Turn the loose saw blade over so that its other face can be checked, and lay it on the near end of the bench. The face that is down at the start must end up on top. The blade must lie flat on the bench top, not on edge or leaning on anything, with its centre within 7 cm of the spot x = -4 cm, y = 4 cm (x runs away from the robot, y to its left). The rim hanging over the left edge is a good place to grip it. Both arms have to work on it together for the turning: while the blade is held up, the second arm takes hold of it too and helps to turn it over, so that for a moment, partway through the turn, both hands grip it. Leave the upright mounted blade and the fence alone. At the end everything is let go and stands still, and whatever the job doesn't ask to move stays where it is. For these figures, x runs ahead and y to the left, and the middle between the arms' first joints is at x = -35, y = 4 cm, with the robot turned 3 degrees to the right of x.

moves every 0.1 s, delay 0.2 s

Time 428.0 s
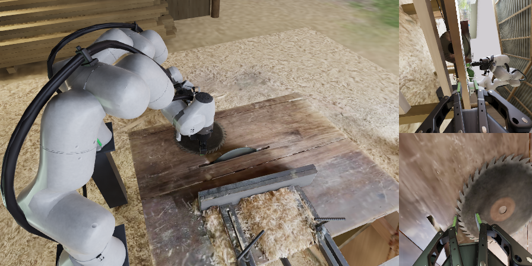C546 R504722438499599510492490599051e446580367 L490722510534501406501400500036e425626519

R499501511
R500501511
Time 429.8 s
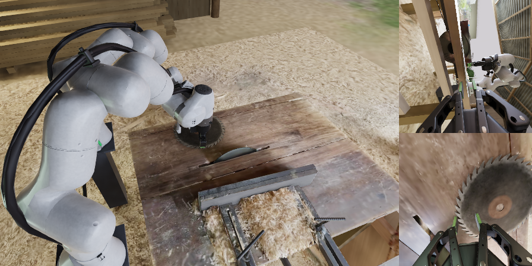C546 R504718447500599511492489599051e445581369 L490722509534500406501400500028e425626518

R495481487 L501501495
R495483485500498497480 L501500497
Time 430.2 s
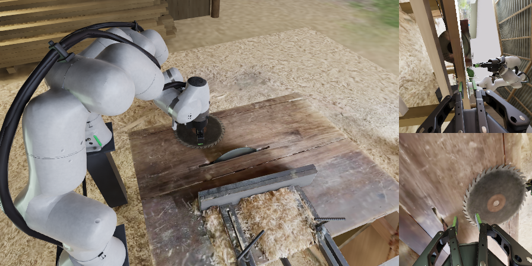C546 R502707441504599510490490599049e439572361 L490722506534500406501400500029e426625518

R491480483500499497494 L501500497
R493485484500499496500
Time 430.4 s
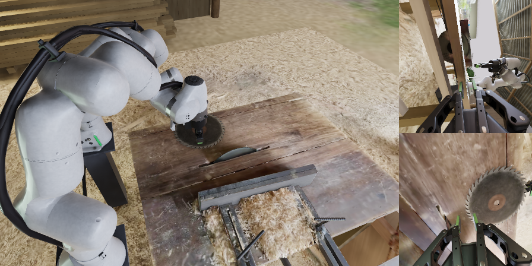C546 R500702438506599510487491599033e437569357 L490721506534500406501400500029e426625518

R492484481499497495500
R486473474500497494500
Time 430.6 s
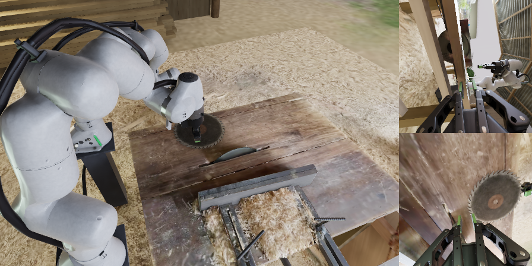C546 R499698434509599511486491599030e435565351 L491721505534500406501400500029e426624517

R490480481500499497500
R492485482500498496500
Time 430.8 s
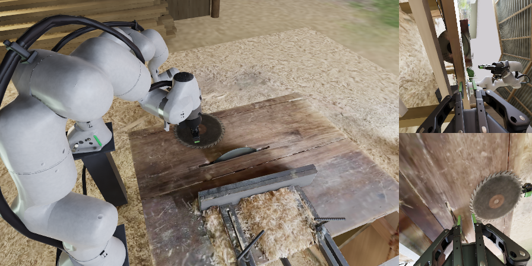C546 R497694431512599510483492598030e433563346 L491721505534500406501400500029e426624517

R490484482499497494500
R484475474500497493500
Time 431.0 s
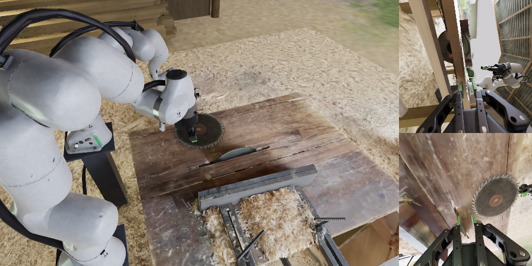C546 R495689427515598511482492598030e431560339 L491721505534500406501400500029e426624517

R489482480500498496500
R492486482500498496500
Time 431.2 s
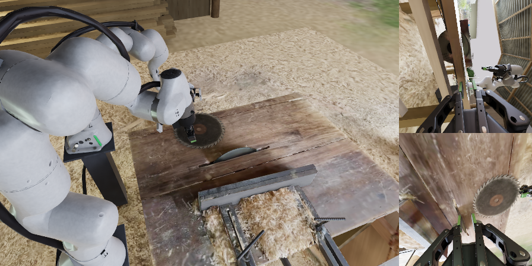C546 R493685424519598511480493598030e430559333 L491721505534500406501400500029e426624517

R490485482499497495500
R484476474500497493500
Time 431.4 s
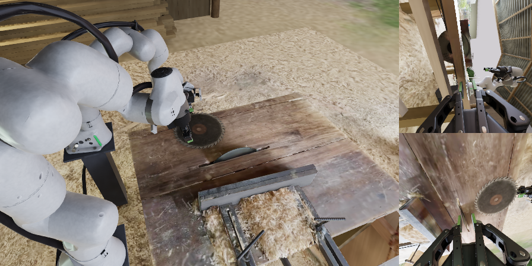C546 R491681420522597511478493597030e428557325 L491721505534500406501400500029e426624517

R489482479500498496500
R491486482500498495500
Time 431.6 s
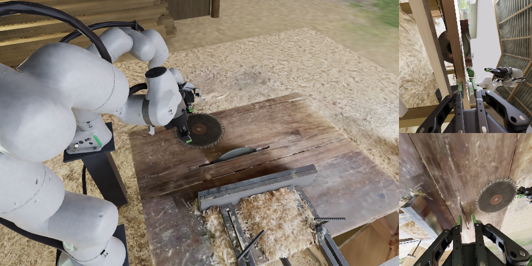C546 R489678417525596512475495597030e427557319 L491722505534500406501400500029e426624517

R489486482499497495500
R486480477500497494500
